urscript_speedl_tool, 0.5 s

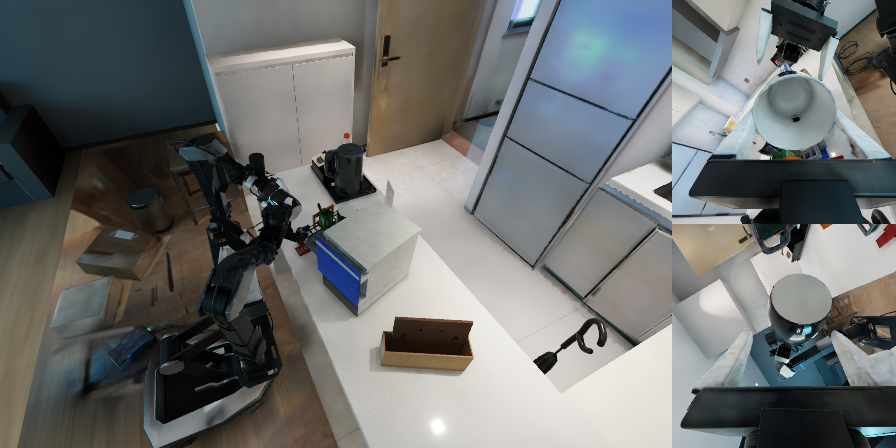R -182 734 804, 4 26 96, -42 88 -22, 101. L -210 754 888, 61 4 -79, -57 71 -40, 91. Camera 1055, 0 70 71, 100 0 0

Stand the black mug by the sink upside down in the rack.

speedl(in_tool([-0.001, -0.002, -0.001, 0.00, -0.01, 0.00]), a=5) # right
rq_move(0) # right
speedl(in_tool([0.002, 0.000, 0.002, 0.00, 0.02, 0.00]), a=5) # left
rq_move(130) # left
